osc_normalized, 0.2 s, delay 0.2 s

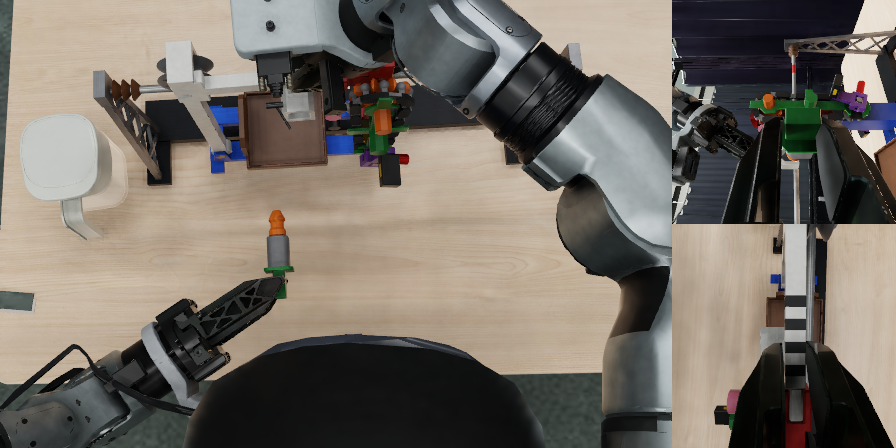R 334 52 256, -3 49 -87, 99 10 2, 11. L 171 72 205, 58 -82 1, 5 2 -100, 18. Camera 109 20 821, 18 0 -98, 2 -100 0

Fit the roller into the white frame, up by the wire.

[-0.001, -0.001, -0.039, -0.002, 0.004, -0.001, 1.00, 0.000, 0.000, 0.000, 0.000, 0.000, 0.000, 1.00]
